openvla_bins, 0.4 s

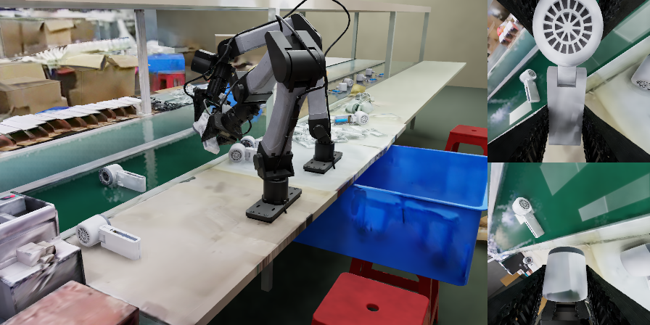R -124 -128 1341, -34 94 -8, 75 32 58, 54. L -102 -66 1277, -65 50 57, 75 33 57, 41. Camera 460, 0 -95 -33

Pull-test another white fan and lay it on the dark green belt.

130 125 126 128 128 128 37 129 128 129 128 130 128 0
